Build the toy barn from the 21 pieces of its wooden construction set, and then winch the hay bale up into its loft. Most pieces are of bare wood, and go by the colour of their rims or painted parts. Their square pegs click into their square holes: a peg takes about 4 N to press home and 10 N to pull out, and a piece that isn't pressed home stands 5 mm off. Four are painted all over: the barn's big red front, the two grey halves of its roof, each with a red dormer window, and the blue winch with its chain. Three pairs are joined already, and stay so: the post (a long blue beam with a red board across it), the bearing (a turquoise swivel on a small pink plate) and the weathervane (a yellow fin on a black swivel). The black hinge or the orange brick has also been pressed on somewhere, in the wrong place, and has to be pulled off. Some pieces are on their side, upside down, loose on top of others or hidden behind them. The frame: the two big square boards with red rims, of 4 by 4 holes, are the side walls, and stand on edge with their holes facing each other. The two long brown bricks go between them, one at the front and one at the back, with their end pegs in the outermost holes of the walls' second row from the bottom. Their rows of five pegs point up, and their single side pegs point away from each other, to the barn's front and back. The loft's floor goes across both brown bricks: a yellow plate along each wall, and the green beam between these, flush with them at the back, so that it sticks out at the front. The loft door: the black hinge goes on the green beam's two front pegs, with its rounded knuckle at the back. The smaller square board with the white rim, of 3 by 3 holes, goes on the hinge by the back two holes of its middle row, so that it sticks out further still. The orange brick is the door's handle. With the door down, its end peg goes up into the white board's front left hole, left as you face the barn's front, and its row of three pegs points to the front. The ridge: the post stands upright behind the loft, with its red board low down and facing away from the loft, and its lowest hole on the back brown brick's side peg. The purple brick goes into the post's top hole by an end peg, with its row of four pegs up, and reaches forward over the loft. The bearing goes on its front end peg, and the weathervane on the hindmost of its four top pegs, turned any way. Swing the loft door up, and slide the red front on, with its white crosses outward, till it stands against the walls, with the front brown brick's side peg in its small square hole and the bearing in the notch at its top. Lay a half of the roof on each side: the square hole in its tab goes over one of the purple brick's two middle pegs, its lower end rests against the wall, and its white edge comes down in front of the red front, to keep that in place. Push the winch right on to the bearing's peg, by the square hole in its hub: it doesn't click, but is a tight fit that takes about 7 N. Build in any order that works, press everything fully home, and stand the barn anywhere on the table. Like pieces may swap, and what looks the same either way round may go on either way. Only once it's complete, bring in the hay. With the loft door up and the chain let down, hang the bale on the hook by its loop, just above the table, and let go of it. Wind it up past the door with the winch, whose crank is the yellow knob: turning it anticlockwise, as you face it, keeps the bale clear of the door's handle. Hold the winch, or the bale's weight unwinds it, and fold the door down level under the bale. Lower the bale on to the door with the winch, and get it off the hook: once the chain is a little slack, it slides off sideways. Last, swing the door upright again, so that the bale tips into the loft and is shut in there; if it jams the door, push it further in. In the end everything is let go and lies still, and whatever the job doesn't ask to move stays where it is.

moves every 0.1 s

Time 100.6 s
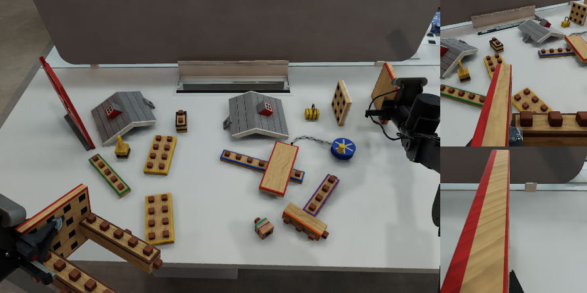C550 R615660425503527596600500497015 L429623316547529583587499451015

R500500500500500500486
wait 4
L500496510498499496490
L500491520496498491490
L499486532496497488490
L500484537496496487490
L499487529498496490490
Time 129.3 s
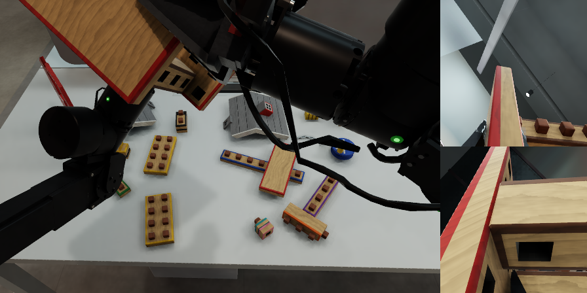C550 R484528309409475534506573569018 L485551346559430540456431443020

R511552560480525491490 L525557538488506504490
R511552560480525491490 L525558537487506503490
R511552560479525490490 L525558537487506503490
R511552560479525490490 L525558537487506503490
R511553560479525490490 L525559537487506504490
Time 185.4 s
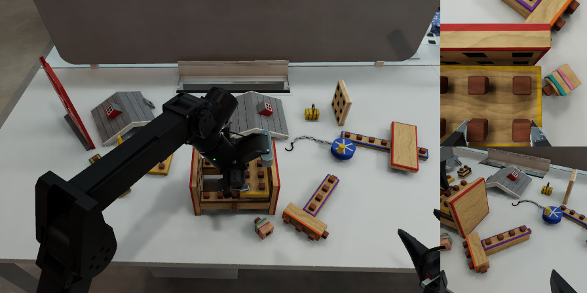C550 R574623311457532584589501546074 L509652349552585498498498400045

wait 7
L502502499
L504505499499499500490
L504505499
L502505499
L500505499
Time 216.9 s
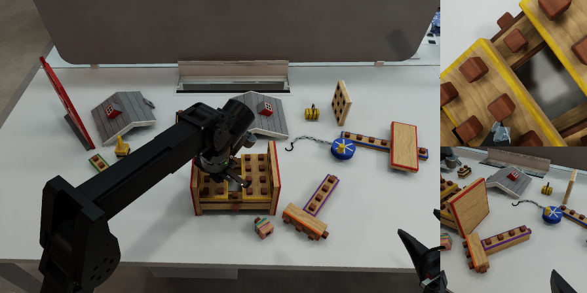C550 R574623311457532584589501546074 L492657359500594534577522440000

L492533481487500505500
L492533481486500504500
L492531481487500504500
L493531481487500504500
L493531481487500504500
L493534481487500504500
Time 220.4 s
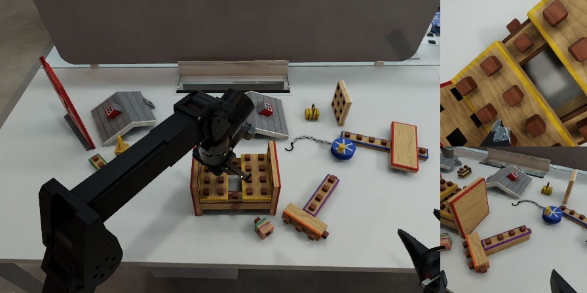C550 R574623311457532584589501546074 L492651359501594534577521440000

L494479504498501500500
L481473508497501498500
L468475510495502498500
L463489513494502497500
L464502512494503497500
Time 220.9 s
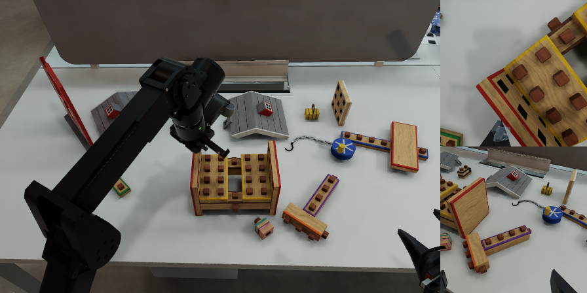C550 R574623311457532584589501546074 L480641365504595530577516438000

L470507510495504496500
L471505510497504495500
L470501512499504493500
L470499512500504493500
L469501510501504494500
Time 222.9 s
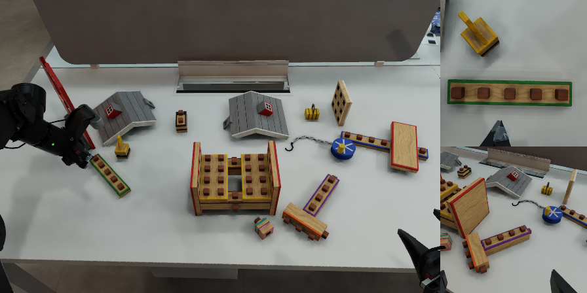C550 R574623311457532584589501546074 L416656371536589530570496429000

L494505503506502497500
L499506503505502497500
L501506503503502498500
L501503503503501498500
L500505502503501498500
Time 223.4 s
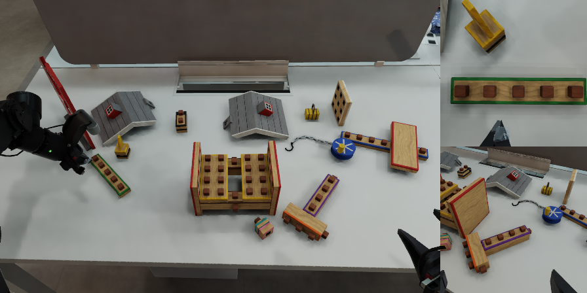C550 R574623311457532584589501546074 L414660371537587532569498428000

L500506501502501497500
L501504502502501497500
L501505502502501497500
L502504502502501498500
L502501502
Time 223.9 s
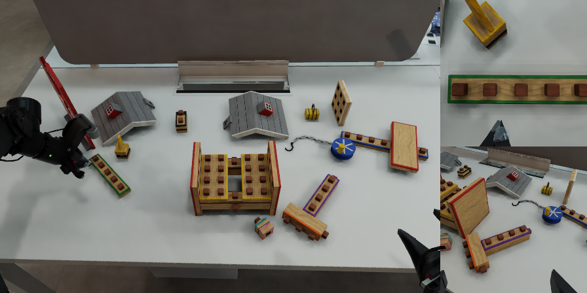C550 R574623311457532584589501546074 L413662371537586533569498428000

L503499502
L503499501
L503498501
L502498501
L502498501
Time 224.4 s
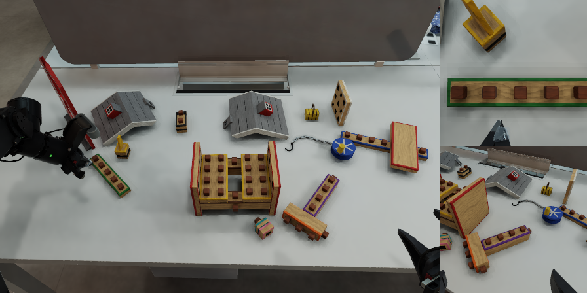C550 R574623311457532584589501546074 L414662371539586534568498427000

L501499500
hold
hold
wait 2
L501502502500500500540
L502505503500500499540
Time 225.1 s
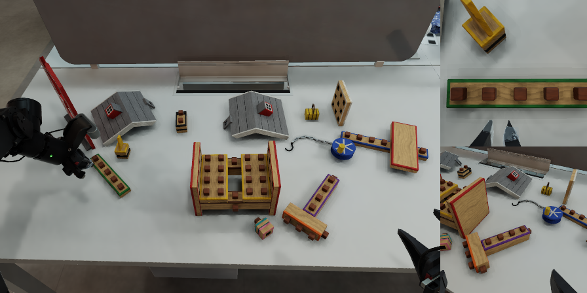C550 R574623311457532584589501546074 L414662372539585534568498427021

L503507503500500499540
L504510503499499499536
L504511502499499500523
L504511502499499500509
L502509502
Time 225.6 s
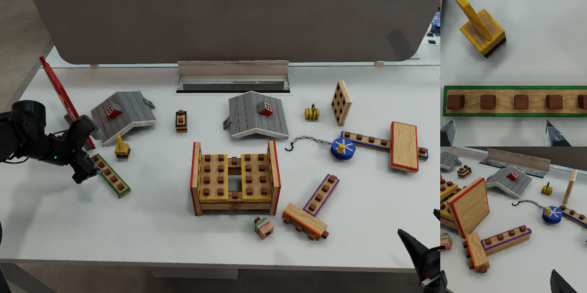C550 R574623311457532584589501546074 L415665373540585535569498427067

L500507501
L500505500
L500505499
L499505499
L499504500
L499502500
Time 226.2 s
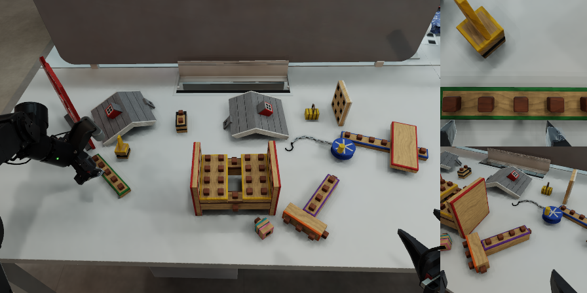C550 R574623311457532584589501546074 L415666373540585535569497428067

hold
hold
L502505502
L504509504
L504511505
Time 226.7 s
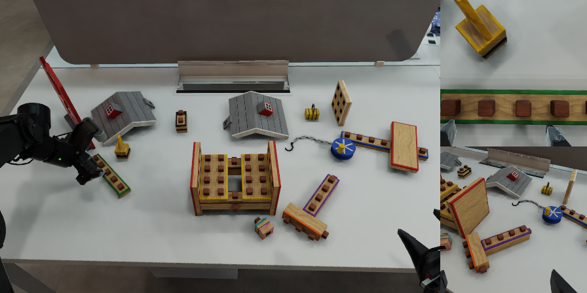C550 R574623311457532584589501546074 L416668374539585535569498428067

L503507502
L502506502
L502506502
L502508503
L503508502
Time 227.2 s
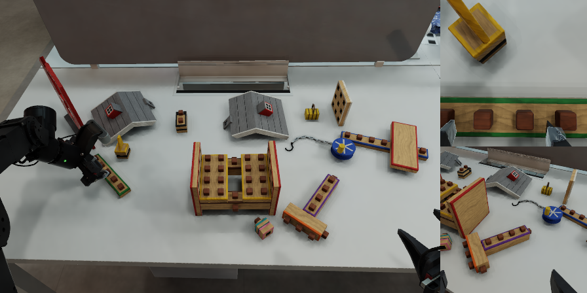C550 R574623311457532584589501546074 L417671375539585535569498428067

L503508503
L502505502
L501502501
hold
hold
hold
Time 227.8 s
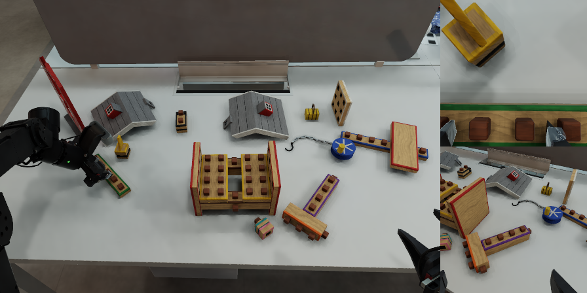C550 R574623311457532584589501546074 L418673376539585535569497428067

L500500500500501500460
L500500500500501500460
L500500500500501500460
L500500499500500500460
L500500500500500500460
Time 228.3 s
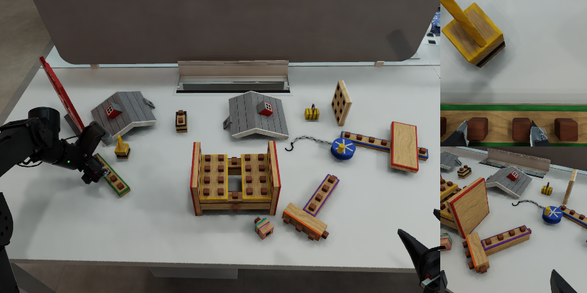C550 R574623311457532584589501546074 L418673376539585534569497428045

L500500500500500500460
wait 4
L502488498
L503476497
L509462488500501500490
L514455481501502500490
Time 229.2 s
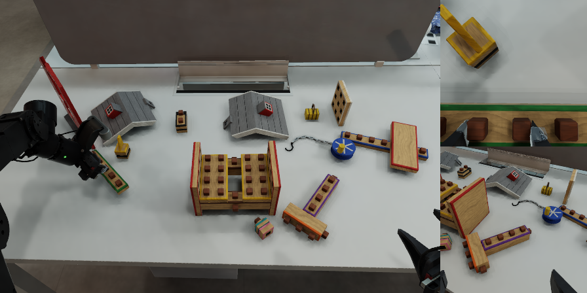C550 R574623311457532584589501546074 L420664373539585534568498427045

L523458471500504500490
L528465464499506500490
L535467470499509500490
L540467479500510500490
L544467485500512499490
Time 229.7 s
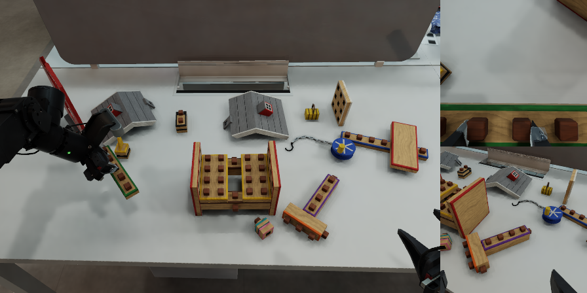C550 R574623311457532584589501546074 L435647361543586528558498418045

L545465488500513499490
L545465487500513499490
L546467483499514499490
L543476484499513499490
L539484486499511499490
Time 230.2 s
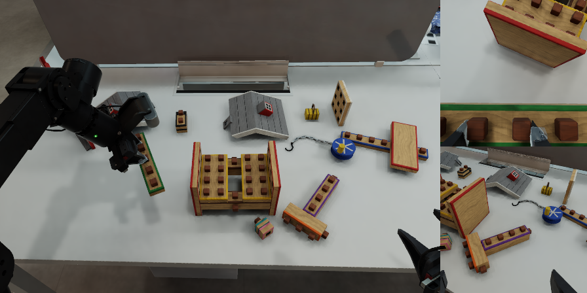C550 R574623311457532584589501546074 L457633355548586519538499408045

L535490488499510499490
L535495491499510499490
L537499492499511499490
L537502492499511499490
L538502492499511499490
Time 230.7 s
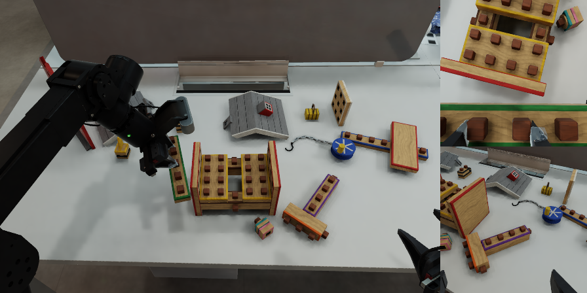C550 R574623311457532584589501546074 L474632351550586510521498402045

L538502493499511499490
L537504493499511499490
L537506498499509499490
L536507505499508498490
L534507508499507498490
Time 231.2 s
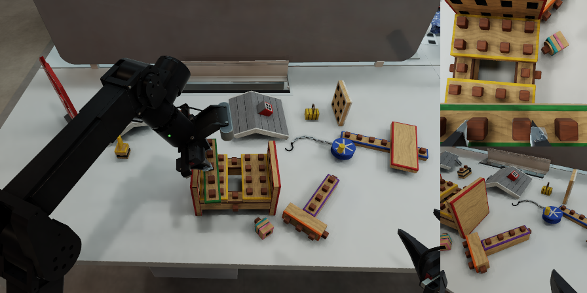C550 R574623311457532584589501546074 L492635351551586502506499400045

L528514510499506499490
L523517511499504499490
L518518510499503499490
L514513508
L510510504
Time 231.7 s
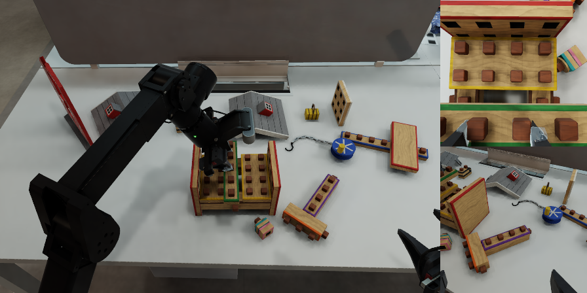C550 R574623311457532584589501546074 L500644356551586498500498400045

L506510501
L505509501
L505505502
L505503502501501498490
L504503501
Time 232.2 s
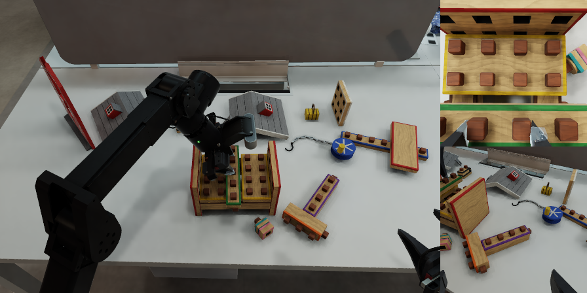C550 R574623311457532584589501546074 L502649357551586498500498400045

L504505501
L505505501
L504503501
L503501500
L502500499
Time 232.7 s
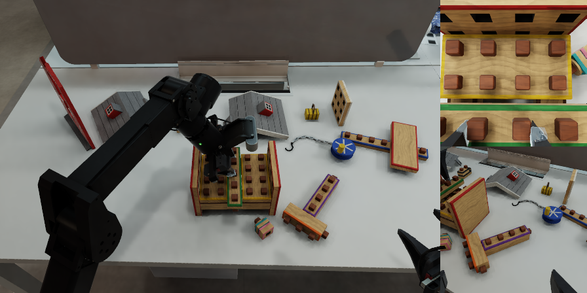C550 R574623311457532584589501546074 L502651357551586498499498400045

L502500499
L502499499
L502497500
L502497499
L502498499
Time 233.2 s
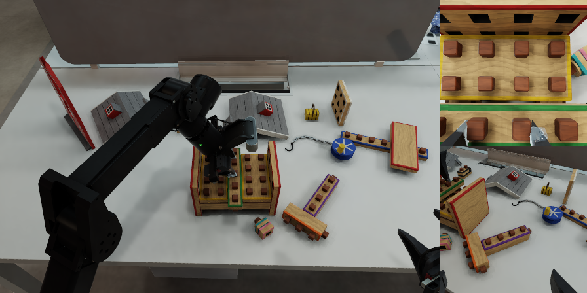C550 R574623311457532584589501546074 L503651357552586498499498400045

hold
hold
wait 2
L499501500
L499504500
L499505500
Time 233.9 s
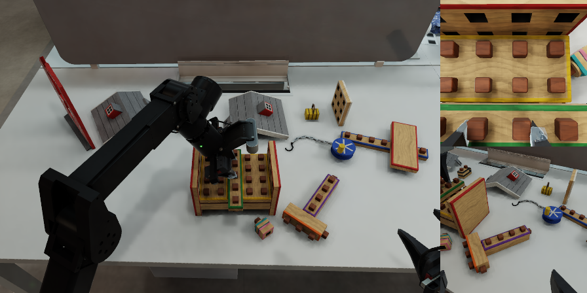C550 R574623311457532584589501546074 L503652357552585497499497400045

L500504500
L500504501
L500505501
L500503501
L499503501
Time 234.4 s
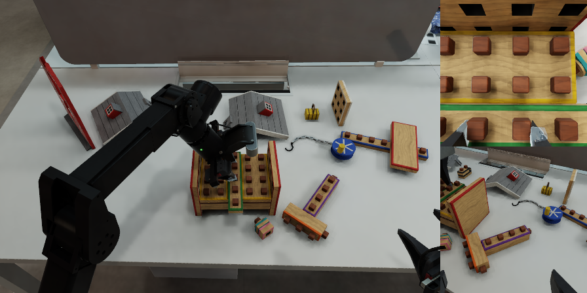C550 R574623311457532584589501546074 L503655357552585497499498400045

L499505500
L500503500
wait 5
L498507500499500502490
L496514500498500503490
L492521498497499506490
L490526496496499508490
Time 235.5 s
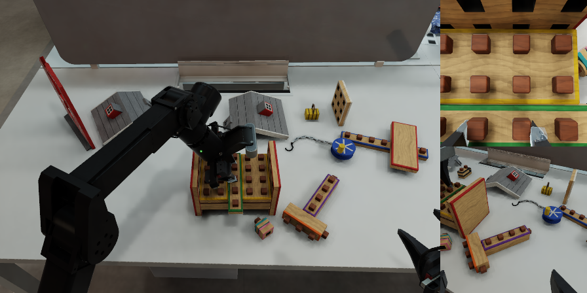C550 R574623311457532584589501546074 L503656357553585497499498400045

L488527495496499509490
L489525495496499509490
L489523495496499509490
L489522496496499509490
L489522495496499508490
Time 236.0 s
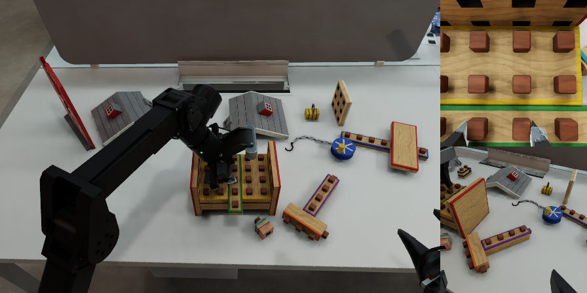C550 R574623311457532584589501546074 L503657357552585497499497400045

L495509498498499504490
L501497500500500499490
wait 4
L500500500500500500517
L500500500500500500517
L494490504501498501514
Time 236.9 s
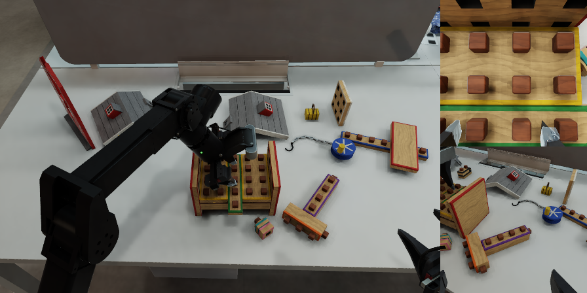C550 R574623311457532584589501546074 L503656357552585497499497400060

L488481507502496501500
L484477516505491502500
L481477524507485502500
L484478530510481502500
L488480533511480501500
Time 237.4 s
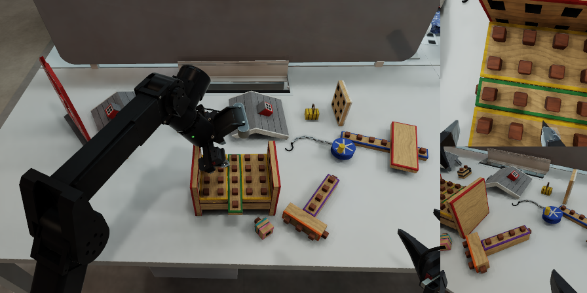C550 R574623311457532584589501546074 L498646365551585514516506402061

L489482533510480500500
L488482532510480499500
L487477532511480497500
L487474531512480496500
L487474529511480496500
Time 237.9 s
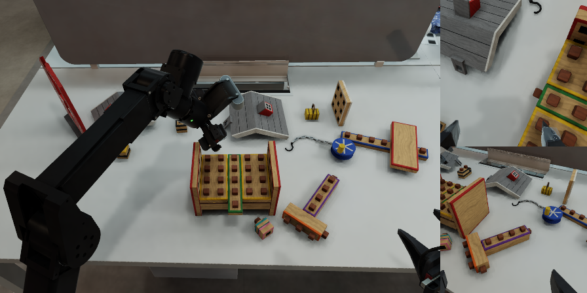C550 R574623311457532584589501546074 L494638378546579540544518412061

L486475529510479495500
L485475528510479494500
L484473528511480494500
L484483528510480493500
L484494529508479493500
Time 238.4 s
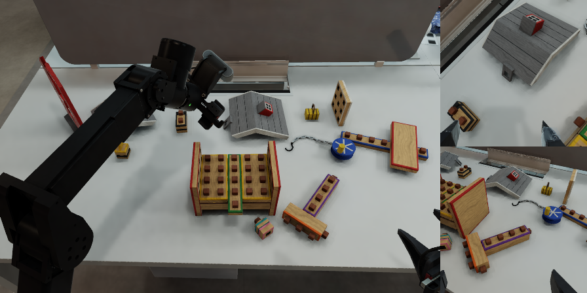C550 R574623311457532584589501546074 L489629390539569561569523431061

L483509529507478493500
L483520530506479493500
L487517521504485496500
L487516521504485495500
L485522522505483494500
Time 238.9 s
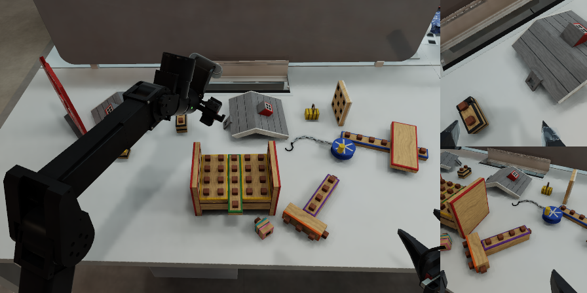C550 R574623311457532584589501546074 L485637400528562573585518451061

L486521518504485496500
L483523517504484496500
L482522518506482493500
L485517515505486495500
L482521513504485495500
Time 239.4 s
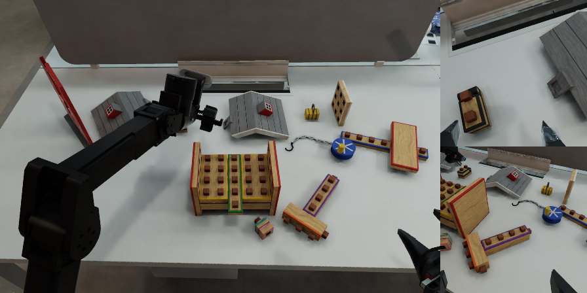C550 R574623311457532584589501546074 L479649405517559579595512471061

L480522514506482493500
L484517511505486495500
L483517508505487495500
L483514508506487495500
L482515508506486495500
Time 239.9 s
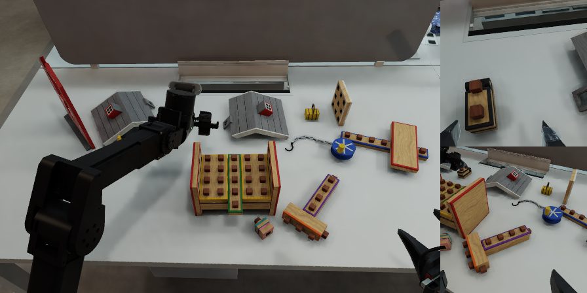C550 R574623311457532584589501546074 L474658409507554584599504489061

L485511506504489497500
L488507507504491498500
L489506507505493498500
L489508507504493498500
L489507506503493499500
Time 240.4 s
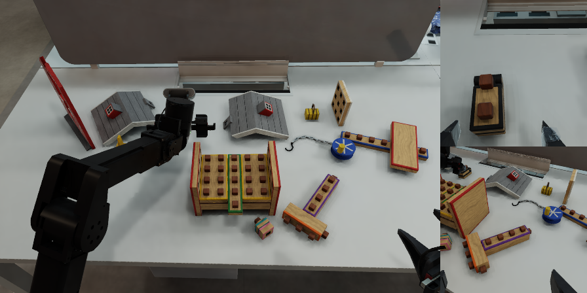C550 R574623311457532584589501546074 L471663411502551586600500497061

L490506505503493499500
L491504505504494499500
L490504506504494499500
L489505505503494499500
L491504504502495500500
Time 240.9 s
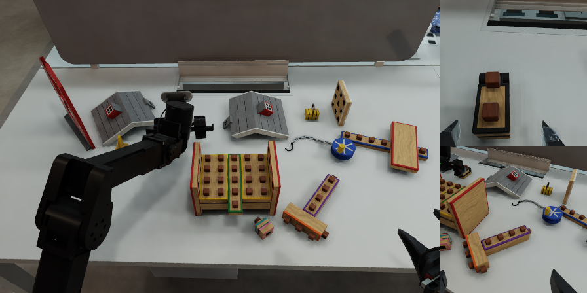C550 R574623311457532584589501546074 L469666412500550587600497502061

L493501503502496500500
L494499502502496501500
L494498502502497501500
L494498502502497501500
L495498502502497501500
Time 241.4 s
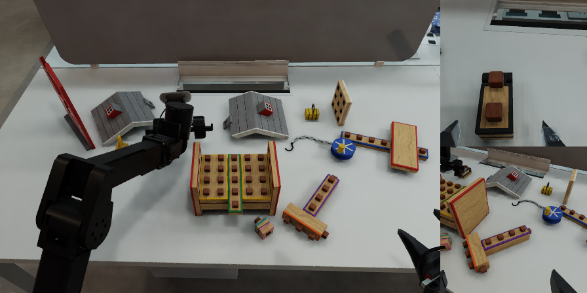C550 R574623311457532584589501546074 L468666412498549587600497504061

L496499502502497501500
L497500501
hold
hold
hold
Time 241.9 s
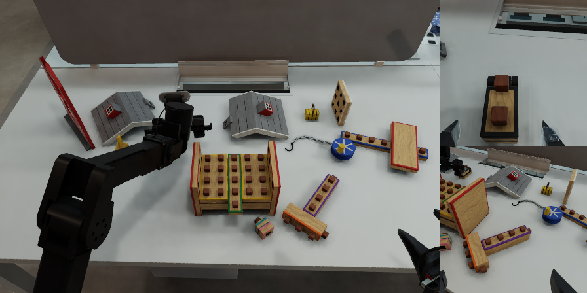C550 R574623311457532584589501546074 L467666413496548588600498506061

hold
L499505508
L498509515
L497511516
L498508509
L500505507
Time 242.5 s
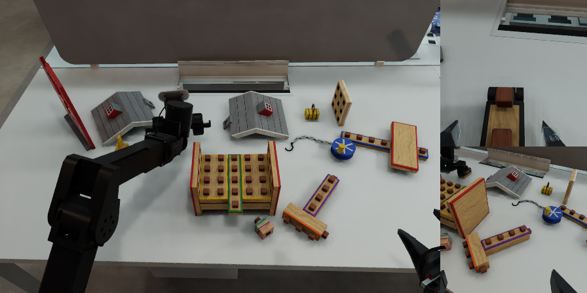C550 R574623311457532584589501546074 L466669419495547588600497507061

L502504508
L501506508
L499507507
L499506506
L500505506
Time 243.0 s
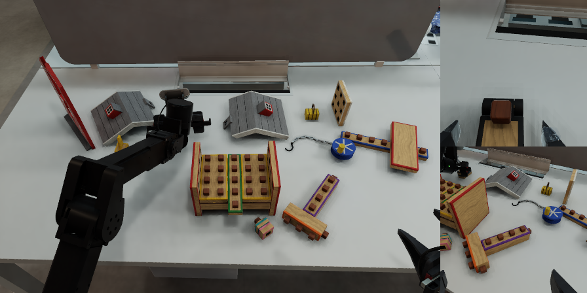C550 R574623311457532584589501546074 L466671422495547588600497507061

L501504506
L501504504
L500503501
hold
hold
hold
